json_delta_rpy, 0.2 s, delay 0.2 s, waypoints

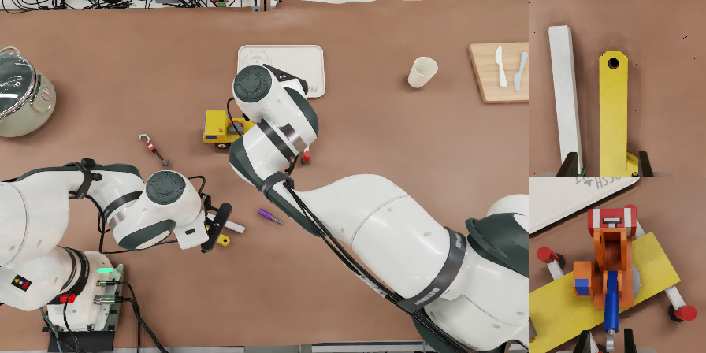R 373 -13 199, 30 -14 -94, -46 -89 -2, 28. L 126 202 76, 0 1 -100, -90 43 0, 48. Camera -86 10 1033, 35 1 -94, -1 -100 -1

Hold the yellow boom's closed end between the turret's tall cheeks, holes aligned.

{"right": {"position": {"x": 0.1, "y": 0.0, "z": 0.1}, "rotation": {"roll": -0.1, "pitch": 0.4, "yaw": 0.0}}, "left": {"position": {"x": -4.0, "y": -5.1, "z": -2.8}, "rotation": {"roll": -0.4, "pitch": 0.7, "yaw": -0.6}}}
